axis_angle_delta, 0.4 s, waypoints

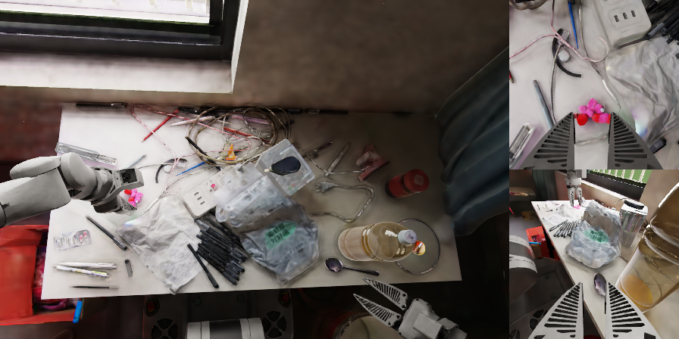R 201 -353 104, 50 61 -61, 83 -54 14, 39. L 471 265 30, 5 -17 -98, -97 -26 0, 61. Camera 300 69 1020, 24 -15 -96, -4 -99 15

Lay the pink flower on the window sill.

right position: 0.0 0.0 0.0; rotation: 0.25 0.21 -0.94 0.1; gripper: 4.0
left position: 0.1 0.0 1.4; rotation: -0.22 0.00 0.98 0.3; gripper: 5.3
